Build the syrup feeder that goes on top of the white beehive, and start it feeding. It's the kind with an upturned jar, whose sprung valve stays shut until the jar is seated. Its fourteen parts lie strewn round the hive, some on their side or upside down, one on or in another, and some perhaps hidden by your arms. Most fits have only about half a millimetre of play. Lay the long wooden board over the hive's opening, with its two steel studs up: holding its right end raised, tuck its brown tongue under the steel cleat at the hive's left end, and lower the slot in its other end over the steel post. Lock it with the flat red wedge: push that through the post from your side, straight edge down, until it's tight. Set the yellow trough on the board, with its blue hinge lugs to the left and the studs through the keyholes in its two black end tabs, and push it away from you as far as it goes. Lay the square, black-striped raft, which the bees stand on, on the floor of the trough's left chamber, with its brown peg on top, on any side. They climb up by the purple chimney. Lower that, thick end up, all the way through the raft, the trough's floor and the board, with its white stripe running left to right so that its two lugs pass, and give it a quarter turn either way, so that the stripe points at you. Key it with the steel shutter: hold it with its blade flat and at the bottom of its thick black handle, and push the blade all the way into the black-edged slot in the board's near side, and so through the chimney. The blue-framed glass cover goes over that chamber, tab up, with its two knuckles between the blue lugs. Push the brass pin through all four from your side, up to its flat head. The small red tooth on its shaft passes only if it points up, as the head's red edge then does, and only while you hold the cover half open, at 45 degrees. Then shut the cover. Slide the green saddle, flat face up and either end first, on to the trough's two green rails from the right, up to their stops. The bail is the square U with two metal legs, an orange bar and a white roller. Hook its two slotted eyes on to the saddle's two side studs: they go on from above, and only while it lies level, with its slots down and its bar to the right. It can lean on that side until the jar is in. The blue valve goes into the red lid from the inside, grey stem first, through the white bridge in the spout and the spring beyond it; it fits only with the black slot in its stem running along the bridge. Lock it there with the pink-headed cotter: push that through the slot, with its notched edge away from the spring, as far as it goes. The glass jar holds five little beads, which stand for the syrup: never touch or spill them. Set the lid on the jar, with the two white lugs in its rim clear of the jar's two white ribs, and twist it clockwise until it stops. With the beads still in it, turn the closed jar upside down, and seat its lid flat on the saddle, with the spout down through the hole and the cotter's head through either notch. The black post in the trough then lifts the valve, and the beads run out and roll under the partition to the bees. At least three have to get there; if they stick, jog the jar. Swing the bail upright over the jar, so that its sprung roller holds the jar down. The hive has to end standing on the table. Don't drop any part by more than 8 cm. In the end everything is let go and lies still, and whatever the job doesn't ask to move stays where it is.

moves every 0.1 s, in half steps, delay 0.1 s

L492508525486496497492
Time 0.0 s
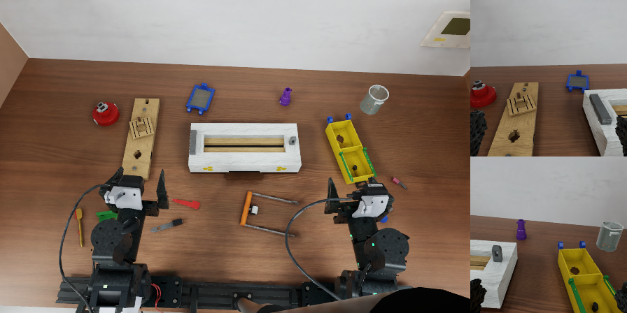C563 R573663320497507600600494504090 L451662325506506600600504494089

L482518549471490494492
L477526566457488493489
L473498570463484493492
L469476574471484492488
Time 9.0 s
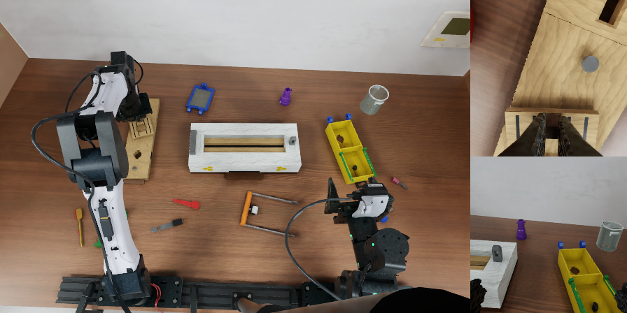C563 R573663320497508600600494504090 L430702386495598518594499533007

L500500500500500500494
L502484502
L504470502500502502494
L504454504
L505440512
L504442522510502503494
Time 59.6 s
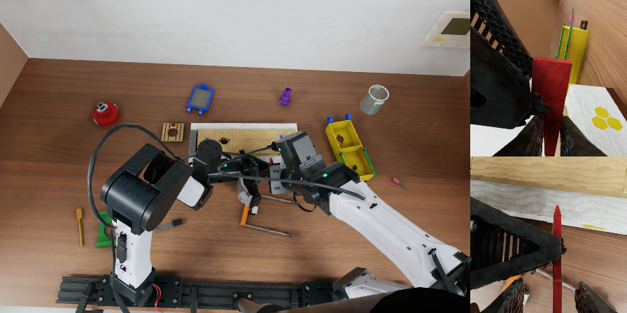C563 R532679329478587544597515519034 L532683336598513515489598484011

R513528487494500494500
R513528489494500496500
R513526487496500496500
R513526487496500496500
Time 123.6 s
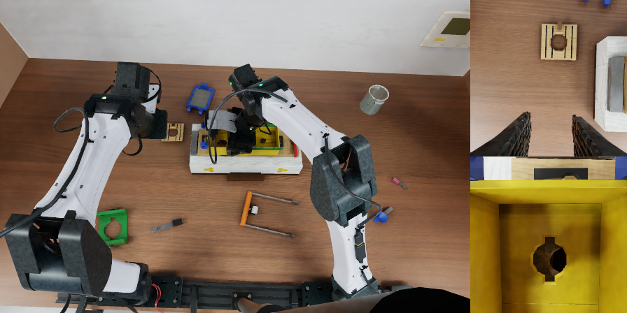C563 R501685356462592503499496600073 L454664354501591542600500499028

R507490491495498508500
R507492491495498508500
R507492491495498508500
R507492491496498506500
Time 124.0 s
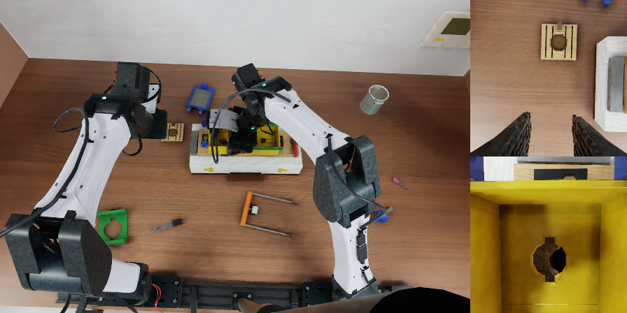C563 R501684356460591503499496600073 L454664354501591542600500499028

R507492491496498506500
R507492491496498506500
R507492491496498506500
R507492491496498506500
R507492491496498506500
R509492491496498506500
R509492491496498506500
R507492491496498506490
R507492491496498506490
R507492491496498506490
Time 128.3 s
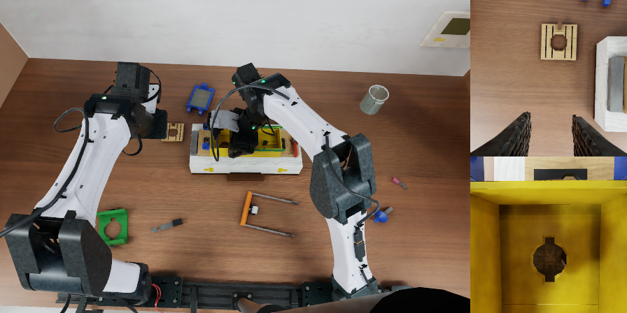C563 R503685354462592496499504600073 L454664354501591542600500499028

R498476506506502496490
R495468510508500493490
R491466517512498495490
R488468523516496499490
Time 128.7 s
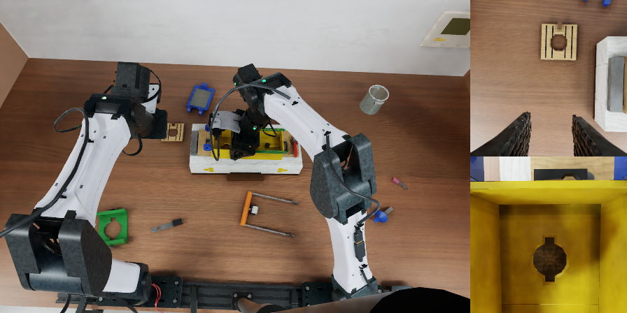C563 R504684352464593493502508600073 L454664354501591542600500499028

R487476521516496499490
R489478519516494499490
R489478519516494499490
R489478519514494497490
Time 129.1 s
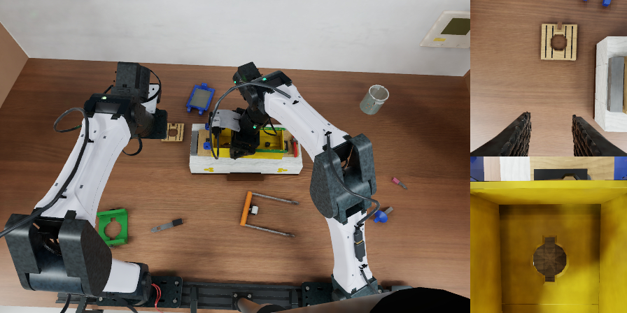C563 R504684353464593494503508600073 L454664354501591542600500499028

R489478517514494499490
R493484515510496499490
R496496502504496498490
R496496500
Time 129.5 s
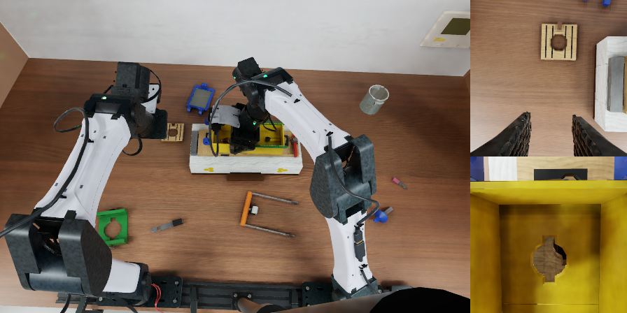C563 R504681355465593499503502600073 L454664354501591542600500499028

R494498498
R496502496
R496502496
R500504496
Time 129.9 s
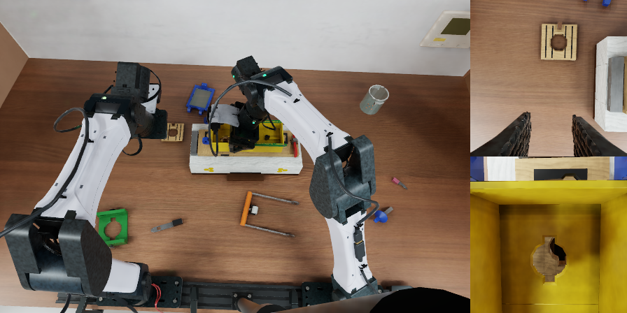C563 R503680356465594500501500600073 L454664354501591542600500499028

R500504498
hold
hold
R500502500
R498504500
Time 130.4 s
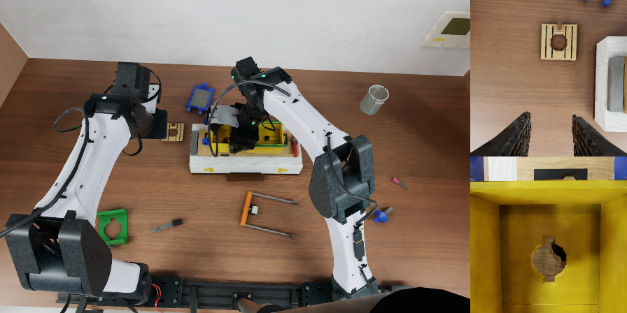C563 R503681356465594499501501600073 L454664354501591542600500499028

R498506500
R498510500
R498512498
R498516498
R500520496
R502524494
R503526492
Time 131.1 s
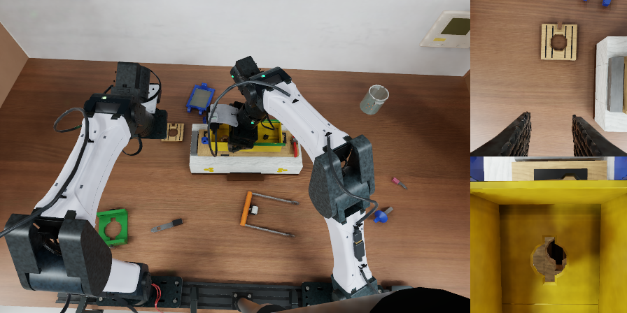C563 R503681357464593501501499600073 L454664354501591542600500499028

R503528490494500498490
R503528490494500500490
R503530490494500500490
R503526488494500500490
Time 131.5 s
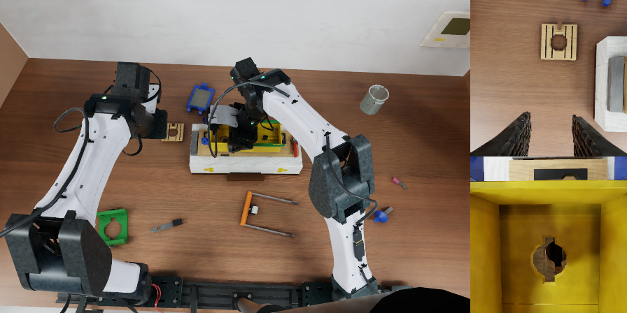C563 R503682357464593501501499600073 L454664354501591542600500499028

R503520490494500500490
R501518490494500500490
R501516490
R501516490
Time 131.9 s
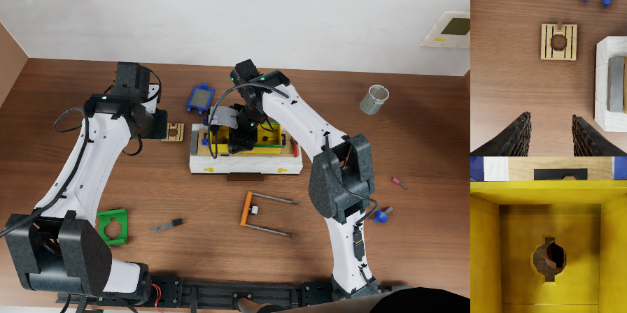C563 R503683357464593501501500600073 L454664354501591542600500499028

R501514492
R502508496
R500504498
hold
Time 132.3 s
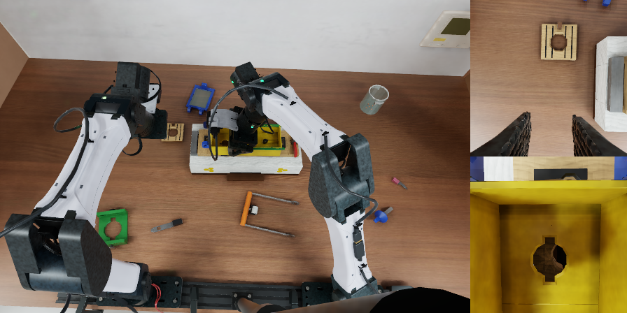C563 R503685355464593499501502600073 L454664354501591542600500499028

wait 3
R502500502
hold
R502502504502500498490
R502504504
R502506504
R504506502
R504508500
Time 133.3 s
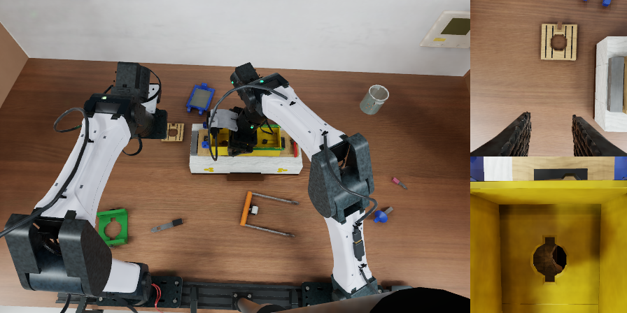C563 R503686356464593499501502600073 L454664354501591542600500499028

R504508500
R504506500
R504508500
R504510500
R504512498
R504512498
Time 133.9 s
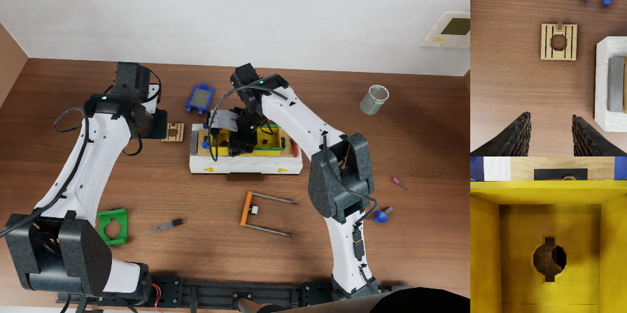C563 R503686356464593499501501600073 L454664354501591542600500499028

R502512498
R502510498
R502510500
R502510498
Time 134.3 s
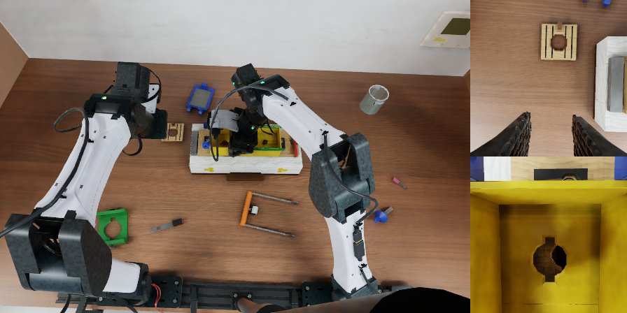C563 R503686356463593499500502600073 L454664354501591542600500499028

R502510500
R504510500
R502510500
R502510498
R502510498
R504510498
R502510500
R502510500
R504510498
R504510498
R504510496
R504510496
R504510496500500494490
R504512496500500494490
R504512496500500494490
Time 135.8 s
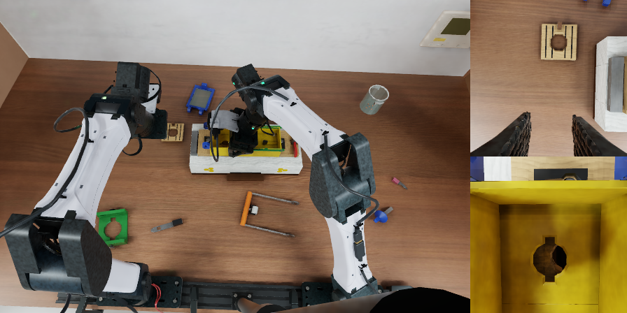C563 R503686356463593499500502600073 L454664354501591542600500499028

R504512496500500494490
R504512496500500494490
R504512496500500494490
R504512496500500494490
R504512496500500494490
R504512496500500494490
R504512496500500494490
R504512496500500494490
R504512496500500494490
R504512496500500494490
R504512496500500494490
R504512496500500494490
R504512496500500494490
R504512496500500494490
R506512496500500494490
R506510498500500494490
R508510497500500494490
R510510497500500494490
R512508497500500494490
R512508497500500494490
R514508499500500494490
R514502499
R512500499
R510498499
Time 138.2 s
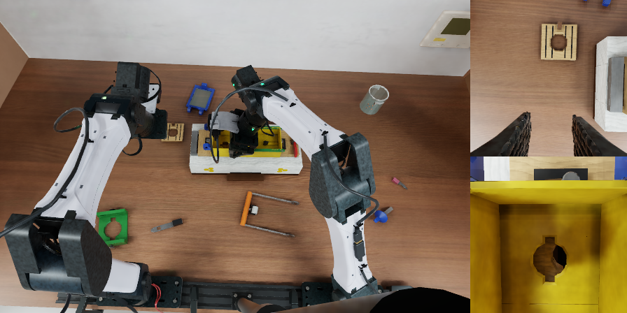C563 R503687355464593499500501600073 L454664354501591542600500499028

R510500499
R510500499
R508500499
R506500498
R504500498
R504500498
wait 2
R498500500
hold
R496500500
R496500500
R496502502
R494502502
R494502502
R494502502
R494502502
R494502502
R494502502
R496502502
R496502502
R496502502
R496502502
R496502502
hold
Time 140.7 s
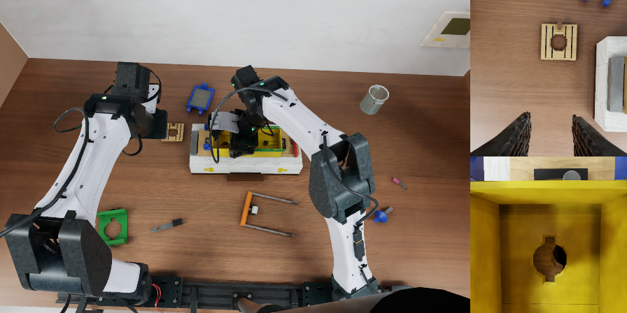C563 R503687355465594499500501600073 L454664354501591542600500499028

hold
hold
hold
hold
R500502498500500500517
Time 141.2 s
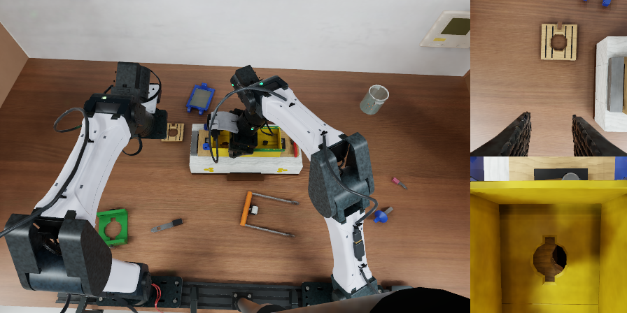C563 R503687355465594499500501600073 L454664354501591542600500499028

R500502498500500500517
R500500500500500500511
R502496502
R502496502
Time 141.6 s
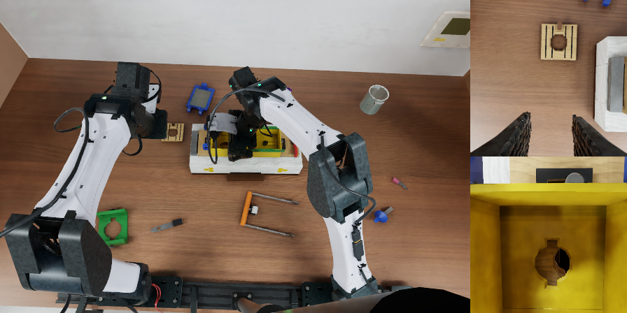C563 R503688355466594499500502600088 L454664354501591542600500499028

R502496502
R508488503508500501500
R513482507514500501500
R519476507518500499500
R523470506520498499500
R521468511516498497500
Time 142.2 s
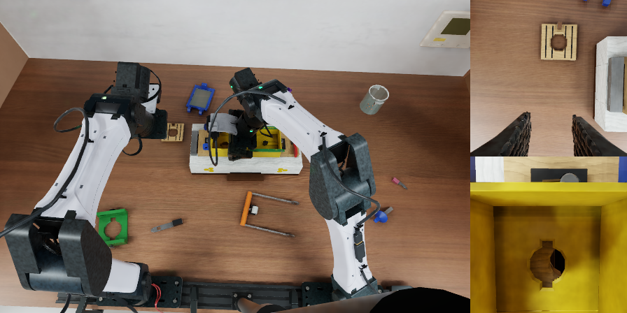C563 R503689356465594503500497600088 L454664354501591542600500499028

R515466511512498499500
R509466513510498501500
R507466518510498503500
R508464522510500503500
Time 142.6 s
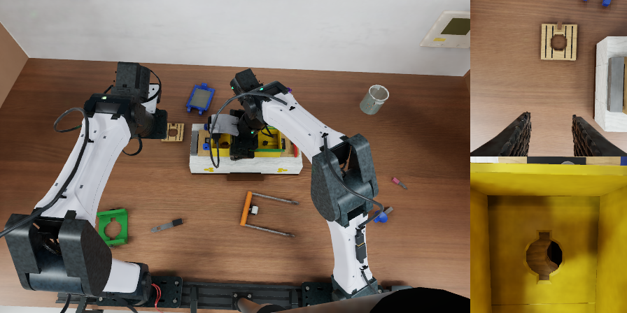C563 R504689356467594505500495600088 L454664354501591542600500499028

R506464524510500503500
R506466528508500503500
R506470530508500503500
R506476532508500503500
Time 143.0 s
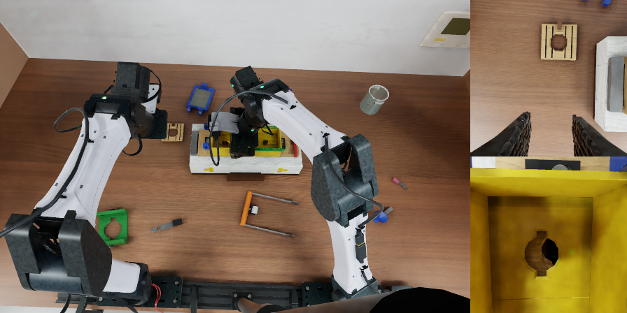C563 R504687358467594506500493600088 L454664354501591542600500499028

R508482529506498504500
R508484524506498502500
R507484520506498504500
R507484518
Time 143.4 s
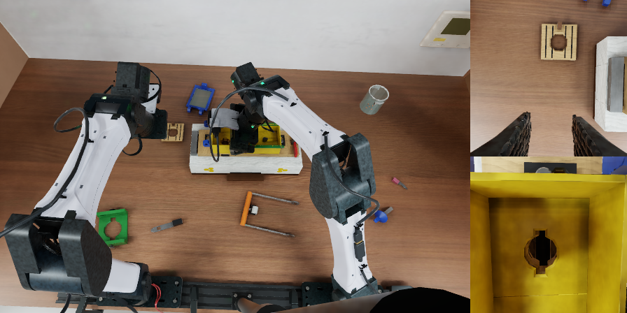C563 R504687360467594507500493600088 L454664354501591542600500499028

R507484518
R507484518
R507484518
R507486514
R507490510
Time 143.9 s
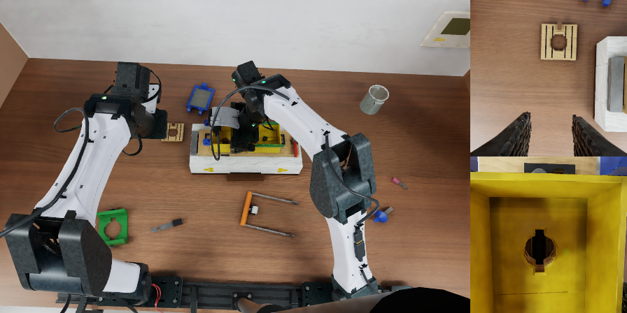C563 R504686360466594507500492600088 L454664354501591542600500499028

R507490510
R507492510
R507492510
R507492510
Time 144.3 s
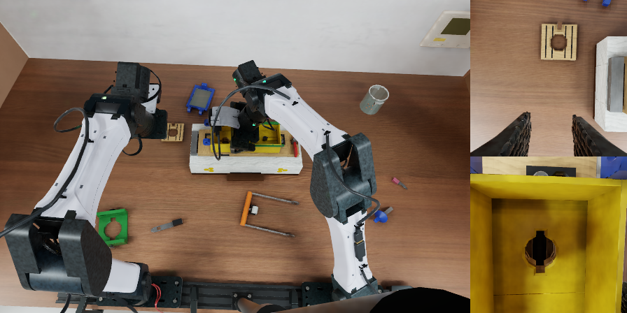C563 R504686360465593507499492600089 L454664354501591542600500499028

R507492508
R505494508
R505494508
R505494508
R505494508
R505494508
R505494508
R505494508
R505494508
R505496508
R505496508
R504496506
R506496500496502498500 L502522522498500498500
R508496493488502499500 L503542544
R505498488482502499500 L504560558494500498500
R497512482484502499500 L501544542494500498500
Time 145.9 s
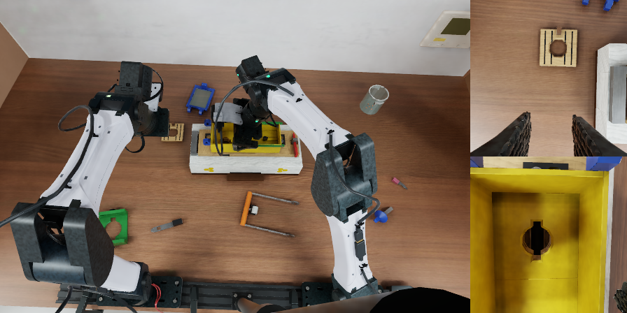C563 R506683361465594506500493600089 L454667357501590543600500499028

R489504483488500501500 L503536546496500498500
R487492481488500501500 L506530562
R485482481488500501500 L509542572500500498500
R481492481490498503500 L507536548
